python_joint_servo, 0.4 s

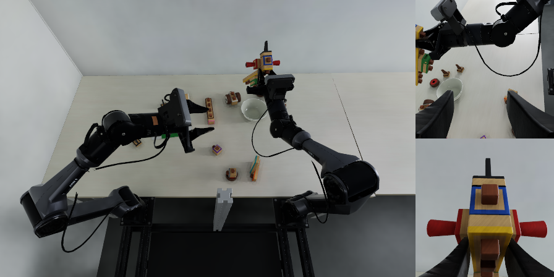R joints 26 80 -43 23 -39 -14, 421 -178 355, 99 16 6, 16 -98 -7, 31. L joints -49 58 -71 -23 47 42, 165 30 430, 37 -82 -44, -92 -26 -28, 51. Camera -170 16 934, 48 1 -88, 2 -100 0
right.servo_j([0.457, 1.402, -0.742, 0.399, -0.687, -0.251])
right.gripper.move(0.031)
left.servo_j([-0.854, 1.006, -1.244, -0.395, 0.821, 0.728])
left.gripper.move(0.051)

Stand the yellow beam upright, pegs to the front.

right.servo_j([0.434, 1.325, -0.798, 0.706, -0.755, 0.106])
right.gripper.move(0.000)
left.servo_j([-0.815, 1.112, -1.220, -0.481, 0.668, 0.497])
left.gripper.move(0.050)
